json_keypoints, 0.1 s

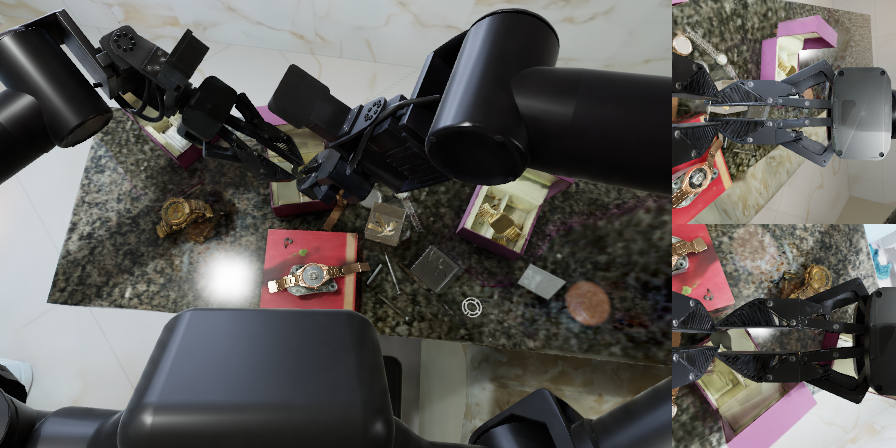R 357 16 175, 17 47 -87, 94 -34 0, 12. L 367 43 187, -30 -81 -50, -94 34 0, 21. Camera 113 -52 761, 29 4 -96, 9 -100 -1
{"right": {"points": [336.4, -40.6, 279.6, 341.7, 21.0, 175.5, 371.5, 10.2, 175.4]}, "left": {"points": [402.8, 141.0, 246.8, 348.1, 50.4, 186.6, 386.6, 36.4, 186.6]}}

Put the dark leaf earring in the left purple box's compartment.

{"right": {"points": [336.4, -40.7, 279.6, 344.3, 19.9, 175.5, 368.9, 11.0, 175.5]}, "left": {"points": [401.0, 137.9, 244.5, 345.8, 47.3, 184.5, 385.0, 33.1, 184.5]}}
